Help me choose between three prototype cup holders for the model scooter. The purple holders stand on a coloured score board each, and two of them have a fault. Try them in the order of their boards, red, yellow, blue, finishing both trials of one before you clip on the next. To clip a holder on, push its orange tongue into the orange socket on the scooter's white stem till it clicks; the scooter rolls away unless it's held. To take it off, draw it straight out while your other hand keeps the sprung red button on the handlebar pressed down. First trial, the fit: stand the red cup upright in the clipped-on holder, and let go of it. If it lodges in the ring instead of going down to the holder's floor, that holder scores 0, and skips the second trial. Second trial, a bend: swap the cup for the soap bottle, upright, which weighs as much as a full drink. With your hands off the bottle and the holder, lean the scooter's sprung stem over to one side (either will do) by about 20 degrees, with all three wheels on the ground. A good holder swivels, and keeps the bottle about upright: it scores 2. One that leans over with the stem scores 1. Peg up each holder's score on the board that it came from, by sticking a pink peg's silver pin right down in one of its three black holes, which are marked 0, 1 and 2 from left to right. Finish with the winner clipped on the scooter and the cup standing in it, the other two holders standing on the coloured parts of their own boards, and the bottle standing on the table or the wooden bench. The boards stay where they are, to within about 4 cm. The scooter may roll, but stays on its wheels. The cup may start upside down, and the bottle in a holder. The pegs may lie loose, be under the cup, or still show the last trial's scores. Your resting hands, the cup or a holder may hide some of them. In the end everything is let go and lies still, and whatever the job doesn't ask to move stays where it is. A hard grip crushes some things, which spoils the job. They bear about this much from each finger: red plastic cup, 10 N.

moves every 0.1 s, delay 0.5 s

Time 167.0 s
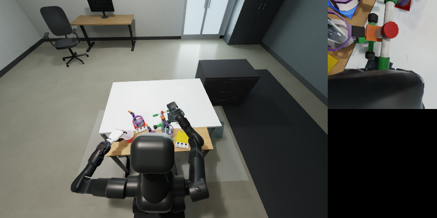C551 R511730431469594516452470582044e556719350 L414750377518596523546471584044e369732285

R508462501
R505476500
R503488501
R502496501
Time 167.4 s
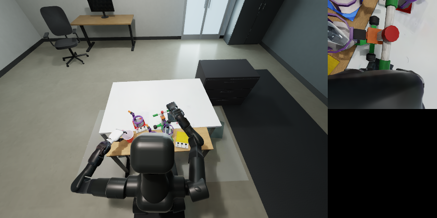C551 R510728430469594514451472582044e556717350 L414750377518596523546471584044e369732285

R502498500
R502498500
R502499500
hold
